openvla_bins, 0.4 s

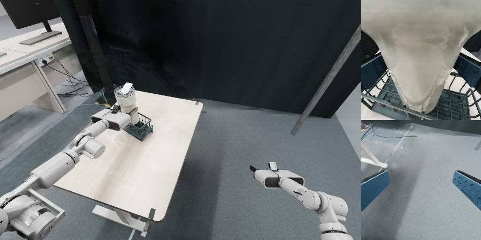R 410 242 862, -2 -4 100, 100 1 2, 94. L -280 -65 930, 35 -46 82, 93 23 -27, 82. Base. Camera 745, 0 -73 -68

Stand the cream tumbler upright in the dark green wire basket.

128 128 128 128 128 128 255 128 131 131 128 128 128 112 128 128 128
